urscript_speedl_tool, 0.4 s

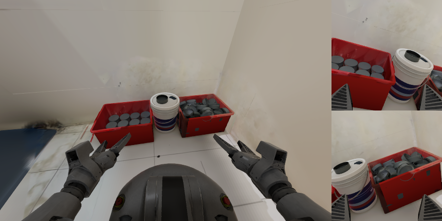R 298 425 304, 0 37 93, 96 27 -10, 119. L -241 418 306, 1 36 93, 95 -30 11, 119. Base. Camera 983, -1 62 78, 100 1 0

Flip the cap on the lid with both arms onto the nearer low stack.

speedl(in_tool([0.000, 0.000, 0.000, 0.00, 0.00, 0.00]), a=5) # right
rq_move(2) # right
speedl(in_tool([0.000, 0.000, 0.000, 0.00, 0.00, 0.00]), a=5) # left
rq_move(2) # left
set_base([0.048, 0.009, 0.002])
